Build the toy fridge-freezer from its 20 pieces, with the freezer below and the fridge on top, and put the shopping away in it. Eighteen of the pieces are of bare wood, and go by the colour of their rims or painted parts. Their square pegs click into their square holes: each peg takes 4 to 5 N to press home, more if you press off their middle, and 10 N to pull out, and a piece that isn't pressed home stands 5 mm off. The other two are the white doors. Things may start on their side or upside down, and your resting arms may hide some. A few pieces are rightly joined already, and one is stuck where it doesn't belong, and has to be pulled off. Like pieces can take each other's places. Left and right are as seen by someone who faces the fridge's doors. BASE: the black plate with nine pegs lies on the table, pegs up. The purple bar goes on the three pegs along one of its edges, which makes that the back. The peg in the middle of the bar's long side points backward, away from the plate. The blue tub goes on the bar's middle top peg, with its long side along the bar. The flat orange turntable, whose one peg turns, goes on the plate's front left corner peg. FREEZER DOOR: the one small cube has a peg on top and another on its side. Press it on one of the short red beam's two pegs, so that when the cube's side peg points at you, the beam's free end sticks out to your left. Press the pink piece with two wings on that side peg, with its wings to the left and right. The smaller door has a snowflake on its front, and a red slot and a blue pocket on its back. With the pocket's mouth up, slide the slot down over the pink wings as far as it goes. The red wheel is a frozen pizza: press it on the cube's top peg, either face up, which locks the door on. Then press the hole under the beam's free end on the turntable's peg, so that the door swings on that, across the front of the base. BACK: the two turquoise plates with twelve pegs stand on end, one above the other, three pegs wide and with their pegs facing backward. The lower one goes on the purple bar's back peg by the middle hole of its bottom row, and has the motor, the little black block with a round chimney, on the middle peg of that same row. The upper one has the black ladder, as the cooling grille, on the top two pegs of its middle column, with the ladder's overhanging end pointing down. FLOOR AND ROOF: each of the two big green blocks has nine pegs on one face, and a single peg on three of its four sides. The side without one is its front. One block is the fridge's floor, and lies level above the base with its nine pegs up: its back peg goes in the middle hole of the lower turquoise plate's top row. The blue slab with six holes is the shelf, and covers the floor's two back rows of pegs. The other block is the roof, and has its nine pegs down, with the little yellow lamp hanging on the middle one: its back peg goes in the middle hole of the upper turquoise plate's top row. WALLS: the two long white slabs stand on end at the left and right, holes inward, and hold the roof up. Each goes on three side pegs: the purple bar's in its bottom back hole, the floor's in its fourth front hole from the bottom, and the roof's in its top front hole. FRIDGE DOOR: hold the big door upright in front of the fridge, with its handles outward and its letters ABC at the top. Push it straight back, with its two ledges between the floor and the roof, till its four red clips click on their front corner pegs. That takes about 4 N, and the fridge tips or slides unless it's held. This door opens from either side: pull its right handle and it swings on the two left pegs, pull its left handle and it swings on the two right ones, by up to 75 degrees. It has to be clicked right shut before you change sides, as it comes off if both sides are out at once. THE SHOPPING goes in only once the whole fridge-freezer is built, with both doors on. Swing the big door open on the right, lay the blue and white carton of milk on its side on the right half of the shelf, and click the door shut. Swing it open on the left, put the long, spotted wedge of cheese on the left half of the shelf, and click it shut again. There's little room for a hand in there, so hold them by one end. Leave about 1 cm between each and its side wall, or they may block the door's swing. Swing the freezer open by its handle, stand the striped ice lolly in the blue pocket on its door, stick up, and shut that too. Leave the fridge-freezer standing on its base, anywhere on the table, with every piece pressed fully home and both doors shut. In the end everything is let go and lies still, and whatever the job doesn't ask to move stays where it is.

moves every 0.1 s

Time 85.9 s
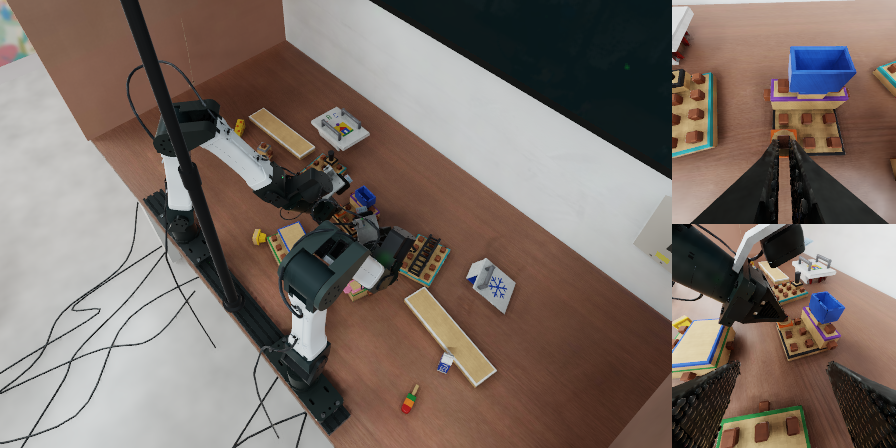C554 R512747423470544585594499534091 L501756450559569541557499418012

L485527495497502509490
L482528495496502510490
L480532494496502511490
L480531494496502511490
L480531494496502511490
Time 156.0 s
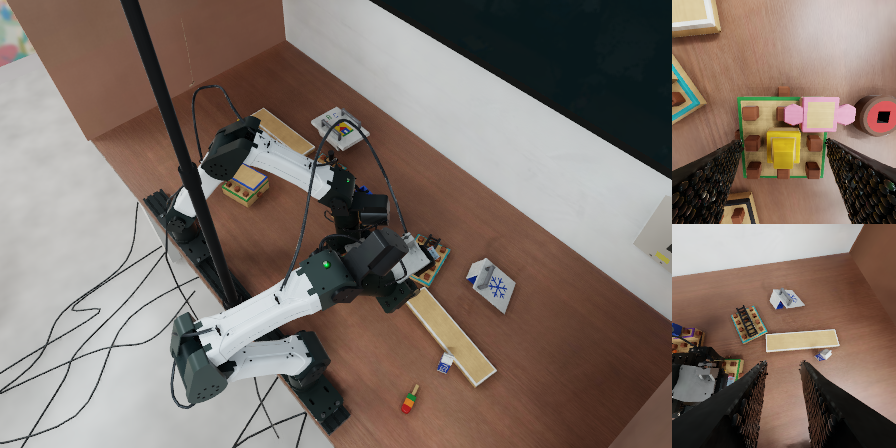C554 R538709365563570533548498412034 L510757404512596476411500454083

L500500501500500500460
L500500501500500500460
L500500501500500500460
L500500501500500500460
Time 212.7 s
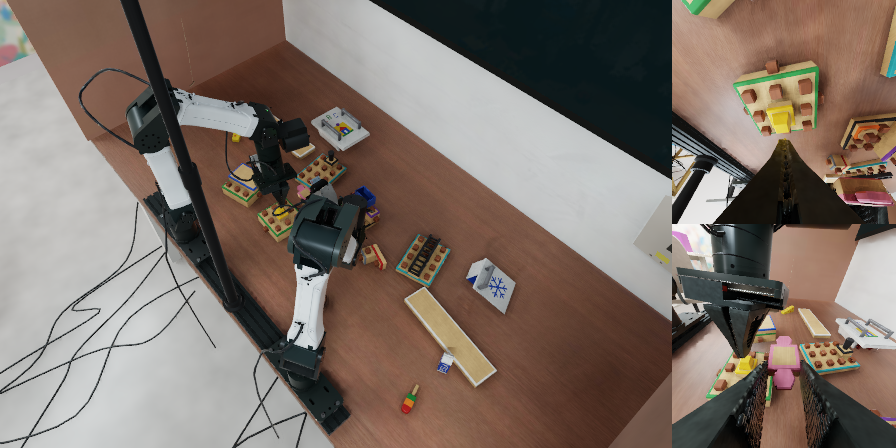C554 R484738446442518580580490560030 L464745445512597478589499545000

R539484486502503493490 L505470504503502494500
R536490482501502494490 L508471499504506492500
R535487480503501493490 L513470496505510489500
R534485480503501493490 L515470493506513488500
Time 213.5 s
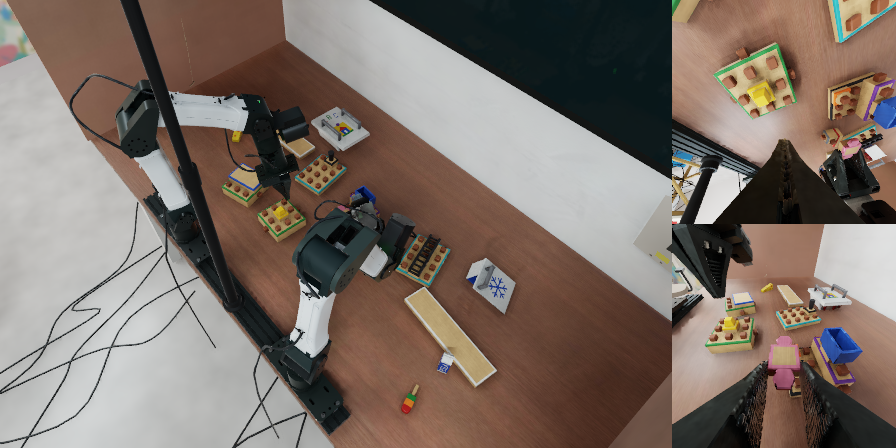C554 R509743432455530584588498548030 L470735443524595482594482528000

R524489469505501497490 L514484489506515487500
R522491467505501498490 L511487488506515488500
R520495465505502500490 L510489487506515489500
R519497466506503500490 L508490486505515489500
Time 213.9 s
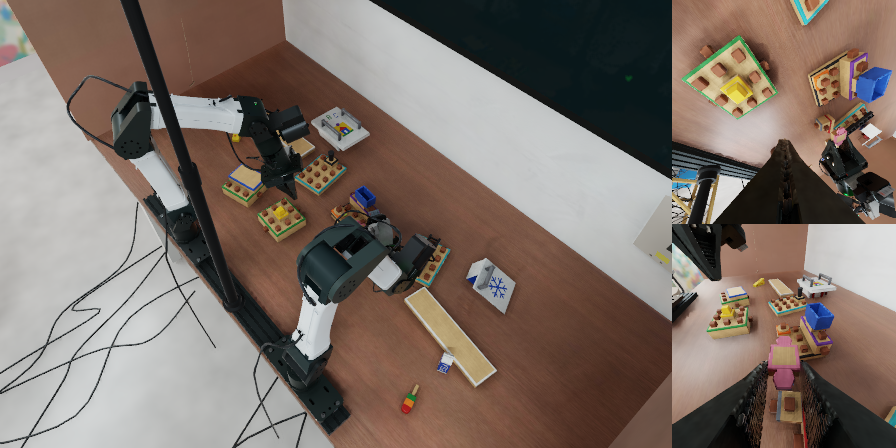C554 R518745421461532586591502541030 L475732441533593484594469514000

R517498466507503501490 L508491487505515490500
R508504477507501501490 L510491485506517488500
R501511487507499500490 L513492483507519486500
R495509495505497501490 L513493482508521486500
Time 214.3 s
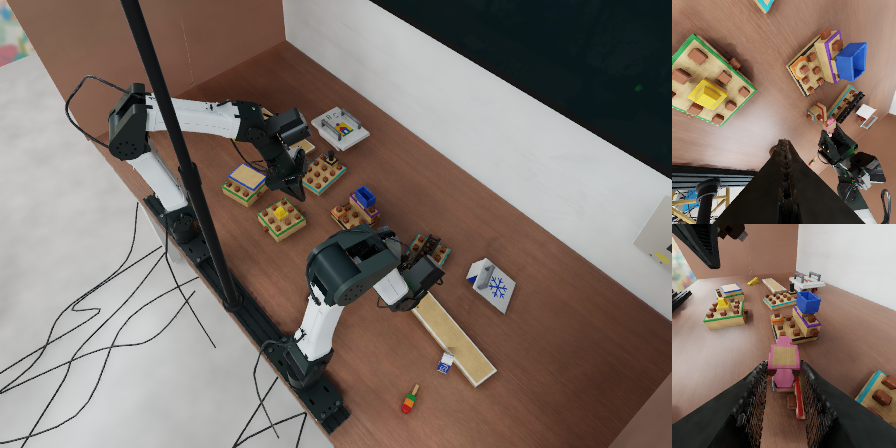C554 R522750414464529589593502537030 L480731438543589484590456497000

R495503496503498502490 L513494482508522486500
R498494498504498500490 L513497482508522485500
R498493498504498500490 L513498482508522485500
R498493498504498500490 L512502481508522486500
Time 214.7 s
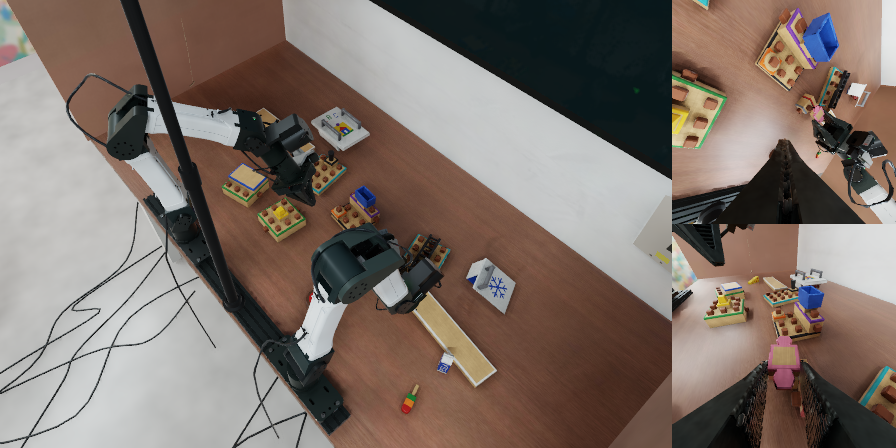C554 R522751414464529589593502537030 L486731435554582482579443476000

R498493498504498500490 L512504480508522487500
R498493498504498500490 L512506480509523487500
R498493498504498500490 L512509480509523487500
R498493498504498500490 L512513480509523488500
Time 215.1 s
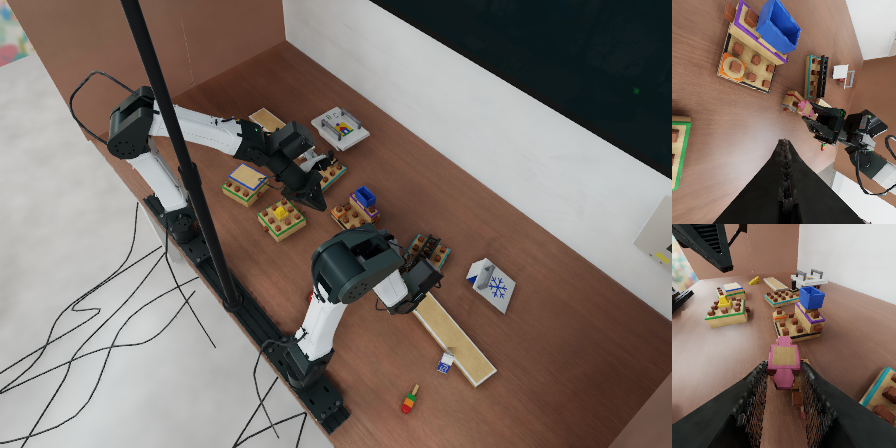C554 R521751414464529589593502537030 L493733431564574478561434456000

R499493498504498500490 L511516480508523489500
R500494498503498500490 L511517480508522489500
R500494498503498500490 L509516480507521490500
R500494499503499499490 L505513482506518492500
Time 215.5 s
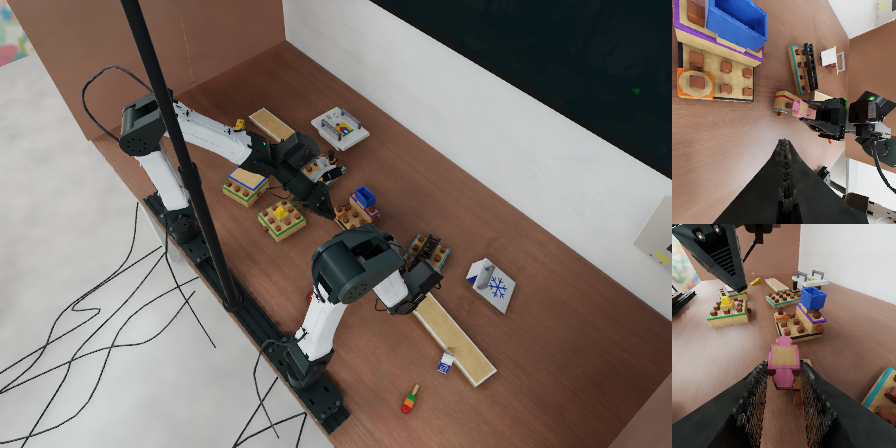C554 R521751413463528589593502538030 L498738428569567471542431441000

R502493501503499499490 L503512484505515494500
R503493501503499499490 L502510485504512495500
R503493501503499499490 L500510486503511496500
R503492501503499499490 L500509487502510496500
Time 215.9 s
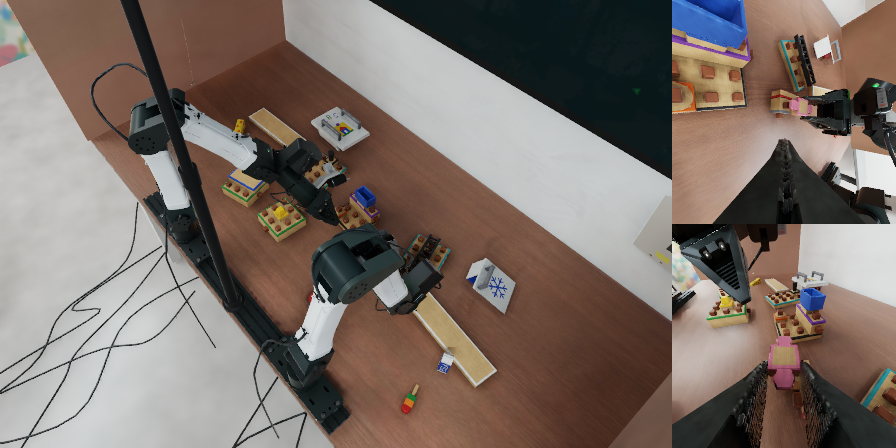C554 R521750413463528589593502538030 L500741426570564467532431435000

R504492501503499499490 L500509488502509497500
R504492502503499499490 L500509488502509497500
R505491502503499498490 L500508488502508497500
R505491502503499498490 L499506489502507498500
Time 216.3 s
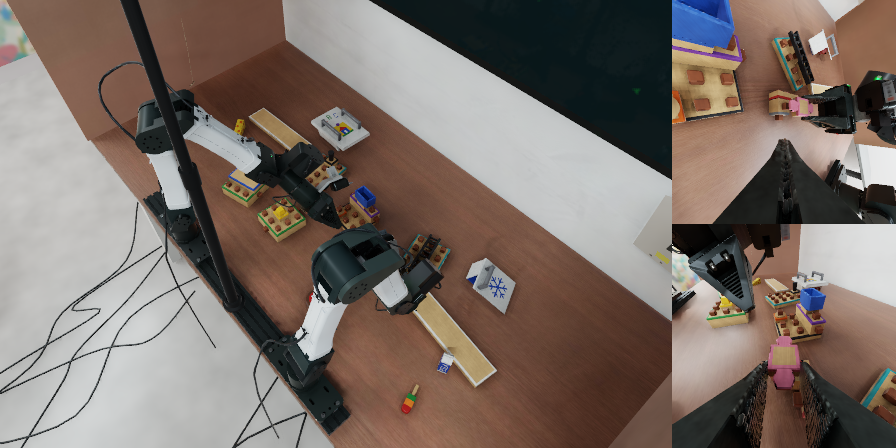C554 R521750413463528589593502538030 L502743425571562465526432432000

R505491502503499498490 L497504490501505499500
R505491502503499499490 L497502491500504500500
R505491502503499498490 L496501491500504500500
R505491502503499498490 L497501491500504500500
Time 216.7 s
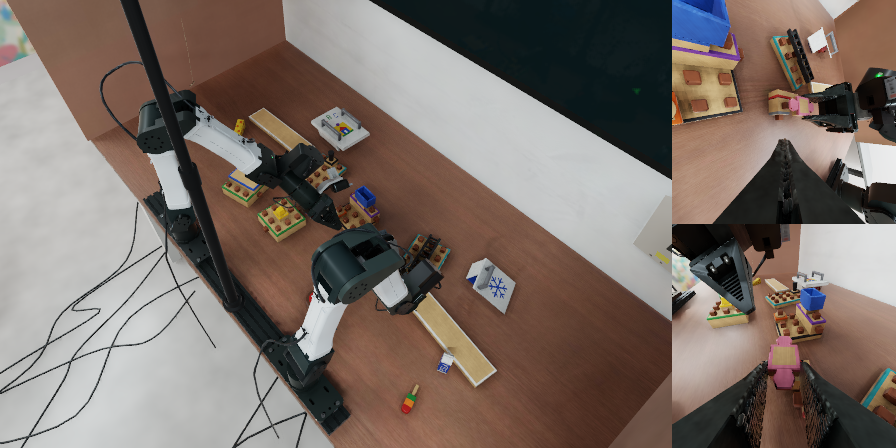C554 R521750413463528589593502538030 L502743425571561465524432431000

R505491502503499498490 L497501491500504500500
R505491502503499498490 L496501491500503500500
R505491502503499498490 L497501492500503501500
R506491503504499498490 L497501492500503501500
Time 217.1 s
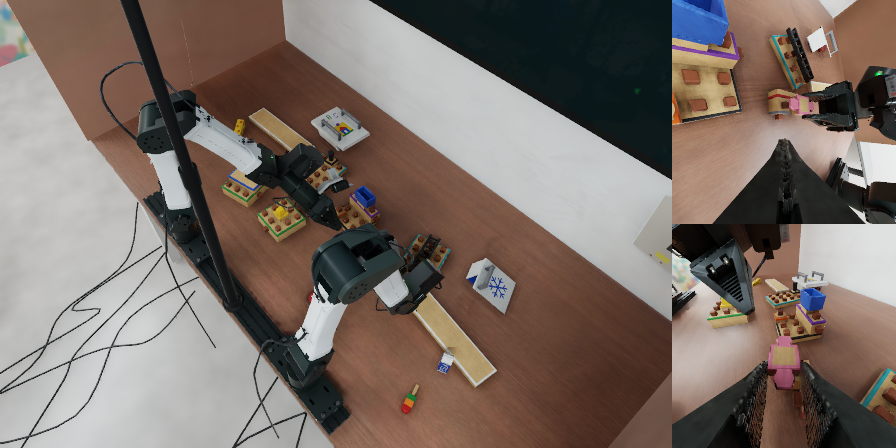C554 R521750413463528589592501538030 L502743425571561464524432431000

R505492503503499498490 L497501492
R502494502 L497501492
R502496501 L497500492
R501496501 L497501492
